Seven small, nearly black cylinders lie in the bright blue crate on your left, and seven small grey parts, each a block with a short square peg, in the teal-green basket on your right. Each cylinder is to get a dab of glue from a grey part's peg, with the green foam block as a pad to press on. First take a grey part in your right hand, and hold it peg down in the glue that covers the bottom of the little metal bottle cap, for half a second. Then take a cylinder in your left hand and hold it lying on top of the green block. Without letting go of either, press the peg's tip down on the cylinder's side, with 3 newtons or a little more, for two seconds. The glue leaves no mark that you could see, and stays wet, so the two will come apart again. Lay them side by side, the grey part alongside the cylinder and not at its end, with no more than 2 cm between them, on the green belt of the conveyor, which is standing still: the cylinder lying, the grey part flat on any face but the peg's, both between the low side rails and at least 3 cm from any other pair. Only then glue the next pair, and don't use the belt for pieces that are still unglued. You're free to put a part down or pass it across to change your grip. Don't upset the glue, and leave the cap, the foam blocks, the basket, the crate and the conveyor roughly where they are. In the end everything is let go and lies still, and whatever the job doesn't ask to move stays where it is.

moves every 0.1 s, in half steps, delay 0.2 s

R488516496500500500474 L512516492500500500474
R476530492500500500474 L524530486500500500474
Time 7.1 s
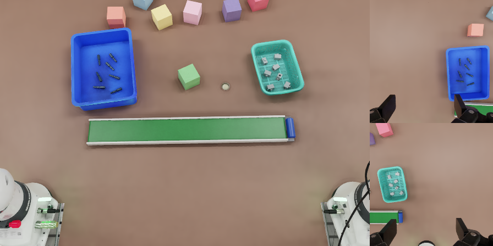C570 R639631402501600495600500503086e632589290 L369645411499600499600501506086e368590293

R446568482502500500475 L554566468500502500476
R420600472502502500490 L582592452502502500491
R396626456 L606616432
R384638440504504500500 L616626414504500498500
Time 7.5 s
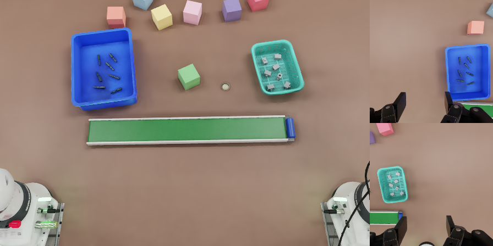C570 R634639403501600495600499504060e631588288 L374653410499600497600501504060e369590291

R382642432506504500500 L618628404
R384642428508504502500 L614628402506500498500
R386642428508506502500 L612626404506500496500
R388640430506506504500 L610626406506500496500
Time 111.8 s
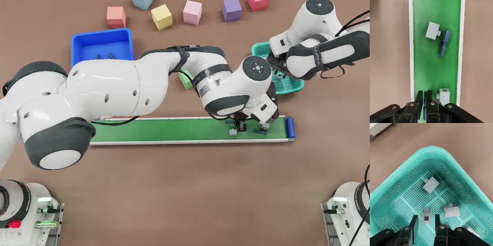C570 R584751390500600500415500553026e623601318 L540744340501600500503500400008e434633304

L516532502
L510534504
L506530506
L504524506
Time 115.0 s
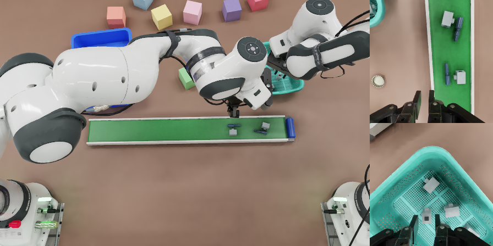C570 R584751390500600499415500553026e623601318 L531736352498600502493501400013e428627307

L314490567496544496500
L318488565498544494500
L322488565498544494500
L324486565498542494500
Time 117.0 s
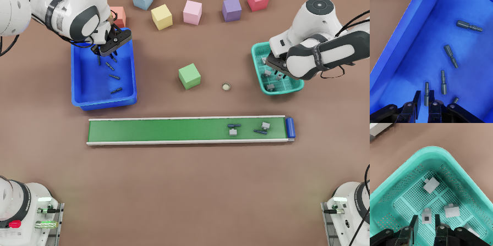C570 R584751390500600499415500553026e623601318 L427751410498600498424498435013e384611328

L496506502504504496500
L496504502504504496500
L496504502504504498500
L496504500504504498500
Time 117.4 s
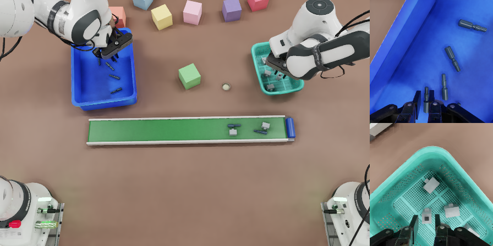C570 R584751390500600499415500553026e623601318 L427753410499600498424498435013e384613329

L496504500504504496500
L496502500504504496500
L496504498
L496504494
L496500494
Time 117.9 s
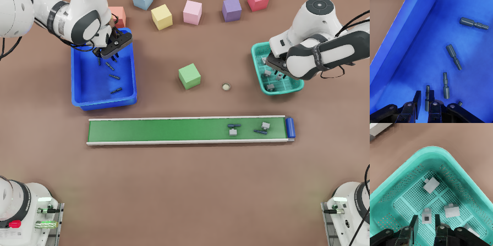C570 R584751390500600499415500553026e623601318 L427753410499600500423500436013e384613329

L498498496
L498496498
L500494498
L500494498
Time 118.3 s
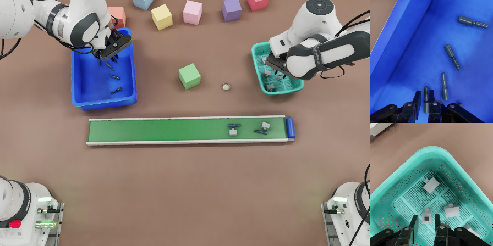C570 R584751390500600499415500553026e623601318 L427754410500600500422500437013e384613329

L502494496
L502494496
L504494496
L502494496
L502494496
L500496496
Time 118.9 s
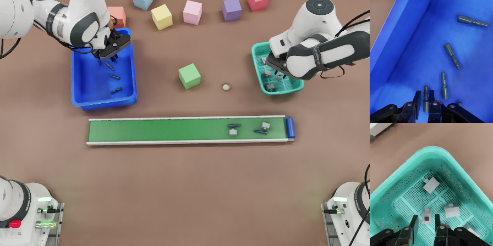C570 R584751390500600499415500553026e623601318 L427754410500600501422500437013e384612329

L500498496
hold
hold
hold
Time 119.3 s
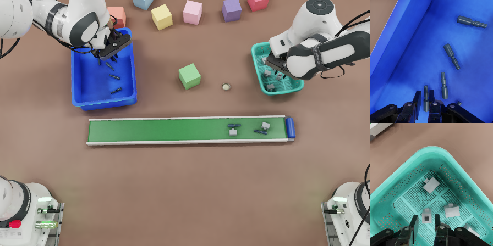C570 R584751390500600499415500553026e623601318 L427753410500600501422501437013e384612329

R500502500
R500504500
R498508500
R498512500
R498520502
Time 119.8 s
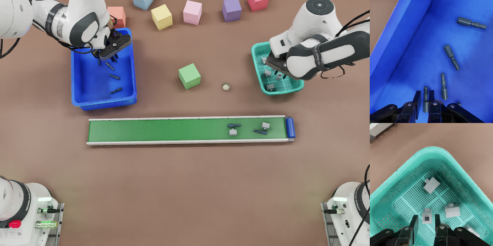C570 R584751390500600499415500553026e623601318 L427753410500600500422501437013e384612329

R496526504
R496530506
R496536508
R496538512
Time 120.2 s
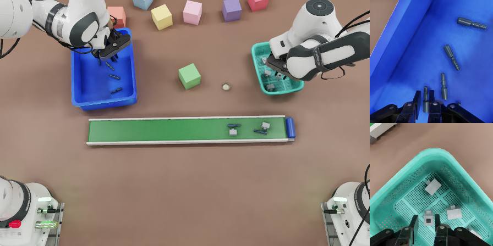C570 R584751389500600499416501554026e623601318 L427753410500600500422501437013e384612329

R496540512
R498538514
R498536514
R498530516
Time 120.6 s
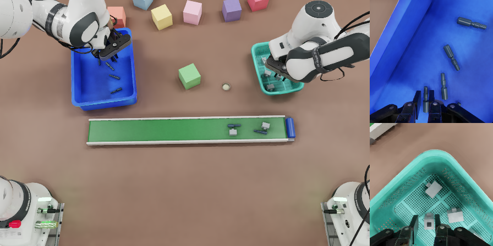C570 R584753388500600498416501554026e623602319 L427753410500600500422501437013e384612329

R496528516
R496526516504498500475
R496524516504498500475
R496522514502498500476
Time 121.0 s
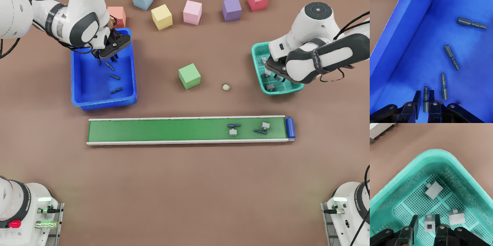C570 R584754388500600499416500554025e623602320 L427753410500600500422501437013e384612329

R498516510500498500486e498512516
R498516510500498500486
R498516510500498500486
R498516510
R498516510
R498516510
R498516510
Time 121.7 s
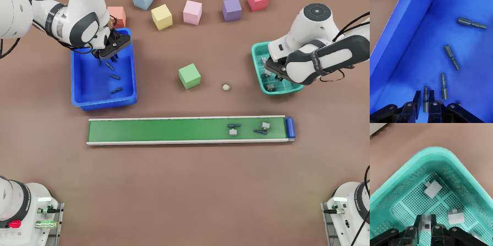C570 R584754389500600500415500553015e622602320 L427753410500600500422501437013e384612329

R498516510
R498516510
R498516508
R498516508
R498512506
R498508504
R498492504
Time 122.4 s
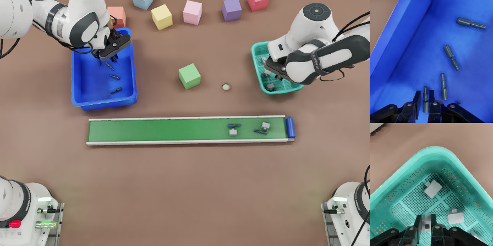C570 R584754389500600500415500553015e622603320 L427753409500600500422500437013e384612329

R498478504
R492446504
R488416502498502502490
R456390496498504502490
R428372490498506502490
R384390484498510500490
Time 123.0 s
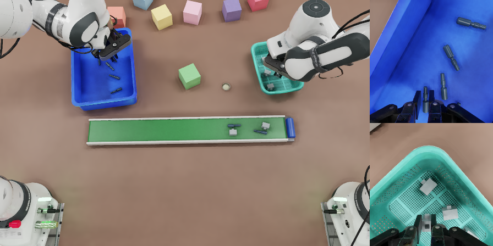C570 R582751391500600501416500553015e622602319 L427753409500600500422500437013e384612329

R350416477498514500490
R324448475496516500490
R312472479496516500490
R310488489496516500490
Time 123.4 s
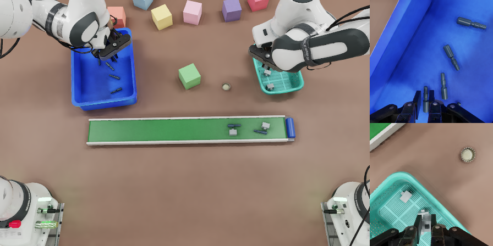C570 R565738391500600502418499557015e618599313 L427753410500600500422500437013e384612329

R310500499496518500490
R312504505494518500490
R314504507494516500490
R328502511496514500490
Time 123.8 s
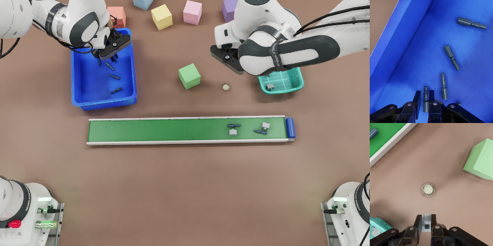C570 R536735387499600502424498564015e609604316 L427753410500600500422500437013e384612329

R340500513498514498490
R376502512498512498490
R402504512498510498490
R442510510498506498490
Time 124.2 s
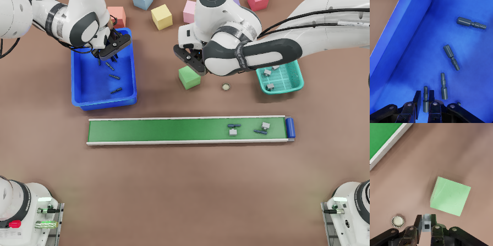C570 R510736387499600501429498570015e597614323 L427753410500600500422500437013e384612329

R470512510
R488506508
R498500504
R498490502
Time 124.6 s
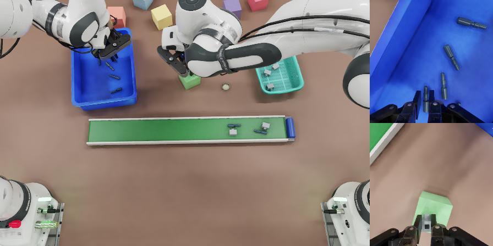C570 R501741387499600501431499573015e591621325 L427753410500600500422500437013e384612329

R498484500
R496482500
R496482500
R498484500
R498484498
R498486498
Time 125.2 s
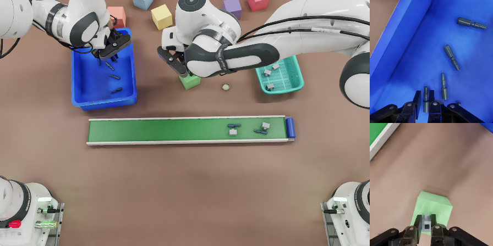C570 R501741388499600501431499573015e590622326 L427753410500600500422500437013e384612329

R498488496
R500492496
R500494496
R502496496
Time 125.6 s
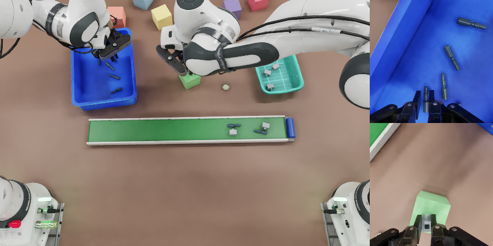C570 R500740388500600501431500573015e590622326 L427753410500600500422500437013e384612329

R502498496
R502498498
R504498498
R504498498
R504498498
R504498498
R504498498
R504498498
R504498498
R504498498
R504498498
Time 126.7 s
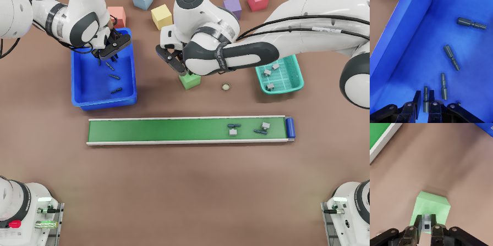C570 R500739388500600500431500573015e590622326 L427753410500600500422500437013e384612329

hold
hold
hold
hold
hold
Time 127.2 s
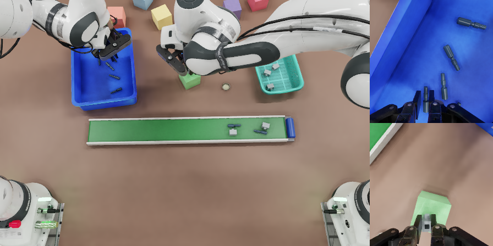C570 R501739388500600500431500573015e591622326 L427753410500600500422500437013e384612329

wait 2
R496504502
R496504502
R494508506
R492512508
R492516508
R492520510
R492522510
R492524510
R490524510500500502526
R490522510500500502526
R490518510500500502526
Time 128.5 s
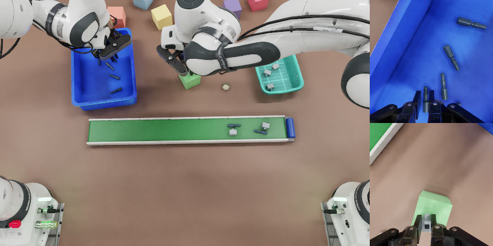C570 R501739387500600500431500573015e591622325 L427753410500600500422500437013e384612329

R490514510500500502517
R490504510500500502506
R490492510
R490480510500514502500
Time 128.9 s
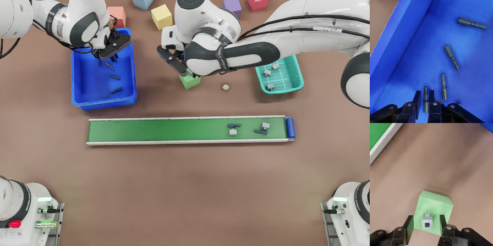C570 R501740387500600500431501573041e591622326 L427753410500600500422500437013e384612329

R490468508500530502500
R492464506500562500500
R494466502500588500500
R496472500500608496500
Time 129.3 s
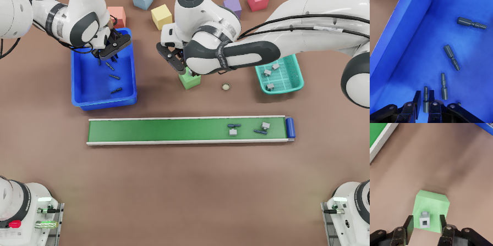C570 R501738389500600500438499579041e591621325 L427753410500600500422500437013e384612329

R494478498500618494500
R492484496498622490500
R490488496498624490500
R488490498496626490500
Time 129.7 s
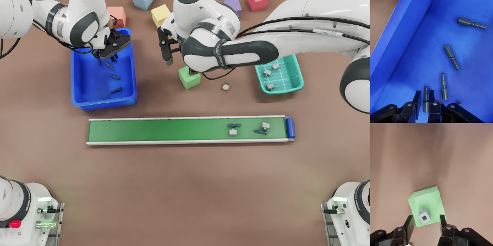C570 R502735389502600501487499599041e589620323 L427753410500600500422500437013e384612329

R484494500494626490500
R482498502492626492500
R478504506492624492500
R474508506490624494500
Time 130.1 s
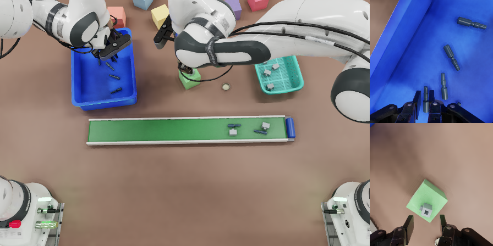C570 R504733388508600496558499581041e585621320 L427753410500600500422500437013e384612329

R474510506490624496500
R472510504488624498500
R474506502488624498500
R476504502480618500500
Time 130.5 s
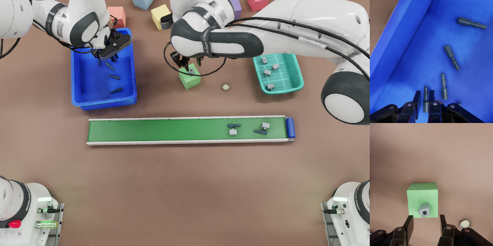C570 R504733388505599488593499537041e583624321 L427753410500600500422500437013e384612329

R478502502472612502500
R480504506458596512500
R484506510446584520500
R488506518438574532500
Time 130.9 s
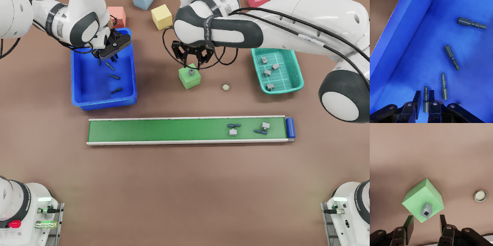C570 R503733387495597477597500476041e584625323 L427753410500600500422500437013e384612329

R486506522436568540500
R482508520444556540500
R480508514454546536500
R474512504470530526500
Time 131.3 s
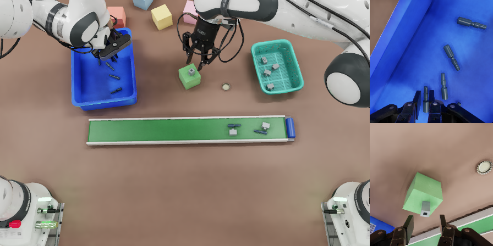C570 R505734390465582455578499438041e591628331 L427753410500600500422500437013e384612329

R472516496484516518500
R470520494494506512500
R472524496498504508500
R474526500500502508500
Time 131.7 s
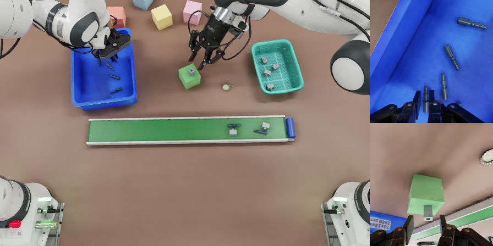C570 R505737390452573450570497428041e596631336 L427753410500600500422500437013e384612329

R478528504500502508500
R480524504502502508500
R480522506502502508500
R480516506502500508500
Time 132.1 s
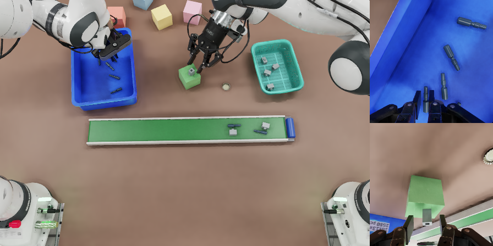C570 R504739389452572450569496428041e595632336 L427753410500600500422500437013e384612329

R482514504502500508500
R482510506502500508500
R480508506502500508500
R480508506502500510500
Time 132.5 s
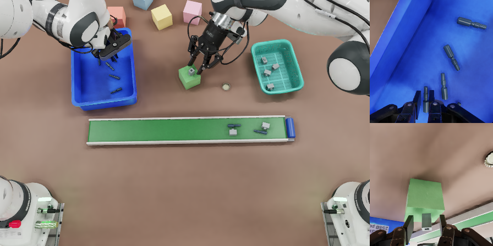C570 R504741389452572450569496428041e595633337 L427753410500600500422500437013e384612329

R480508506502500510500
R480508506502500508500
R484508506502500506500
R488504506
R490502506
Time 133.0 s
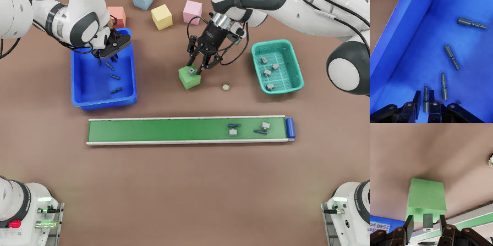C570 R503742389450571450569498428041e595634337 L427753410500600500422500437013e384612329

R492498506
R494498504
hold
hold
